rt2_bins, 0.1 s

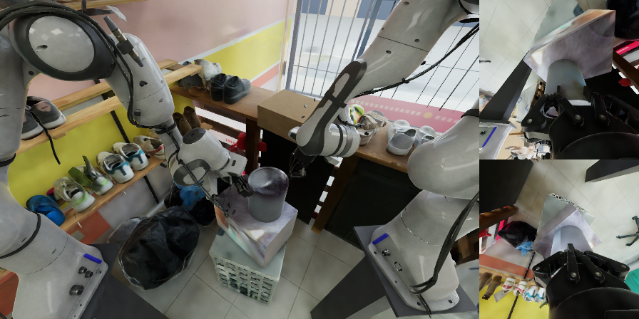R 315 -225 -9, 1 28 -96, -100 1 -1, 0. L 279 -44 -23, 11 -46 -88, 97 25 -1, 61. Camera -235 0 624, 73 -3 -69, -6 -100 -2

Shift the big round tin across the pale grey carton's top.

0 128 128 128 128 128 128 254 128 128 128 128 128 128 80
